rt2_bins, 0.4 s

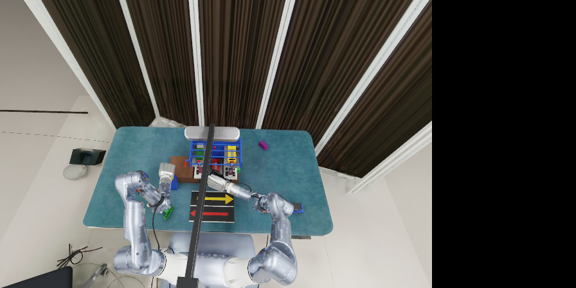R 498 -8 110, 70 1 -71, -1 100 0, 11, tips -18 100 100, -38 112 129, -34 77 77, -48 82 64, -65 80 58. L 456 250 110, -1 0 -100, 100 3 -1, 12, tips -6 103 109, 12 111 144, 13 82 72, 32 78 72, 49 80 66. Camera -93 -35 1273, 56 3 -82, 5 -100 0

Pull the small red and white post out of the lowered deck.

0 128 128 132 128 128 128 255 128 128 128 128 128 128 128 128 128 128 128 128 128 128 128 128 128 128 128 128 128 255 128 128 128 128 128 128 128 128 128 128 128 128 128 128 128
